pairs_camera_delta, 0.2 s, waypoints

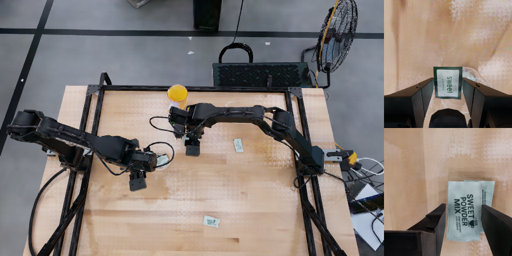R -5 51 1083, -17 40 90, 4 -91 41, 31. L -192 152 981, 15 33 93, -24 -90 36, 37. Camera 1050, 0 -41 -91

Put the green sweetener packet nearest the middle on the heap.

R: position x=+4 y=-11 z=+19 rotation rx=+0.1 ry=-0.5 rz=-1.0 grip=-5 | L: position x=+38 y=-34 z=+22 rotation rx=+0.5 ry=+0.4 rz=-14.5 grip=-6
